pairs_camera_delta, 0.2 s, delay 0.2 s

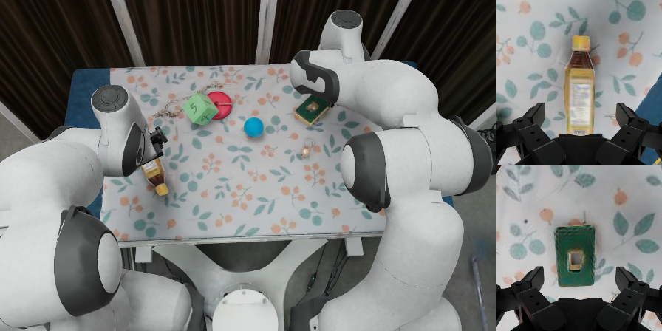R 217 -213 1196, -2 37 93, 70 67 -25, 85. L -285 -29 1075, -5 31 95, -87 45 -19, 85. Camera 1121, 2 -38 -92

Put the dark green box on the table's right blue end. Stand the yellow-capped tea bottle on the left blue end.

R: position x=+0 y=-2 z=+9 rotation rx=-0.9 ry=-0.6 rz=-1.6 | L: position x=-2 y=+0 z=+7 rotation rx=+0.3 ry=+0.2 rz=+2.0
